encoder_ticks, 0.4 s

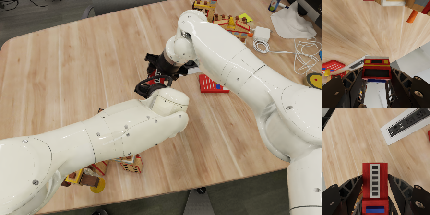R joints -4 -61 2 -52 159 40 -53, 627 -144 178, 32 28 -90, -34 -86 -39, 54. L joints 2 -95 19 -66 61 -24 -61, 584 -125 173, 76 -1 -65, 33 87 38, 54. Camera 171 -46 744, 50 -12 -86, -24 -97 0
1997,1351,2073,1460,3854,2503,1442,54,2071,970,2269,1292,2745,1775,1358,54

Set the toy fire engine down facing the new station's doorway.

1998,1350,2073,1464,3853,2504,1442,13,2071,971,2268,1289,2745,1776,1356,65
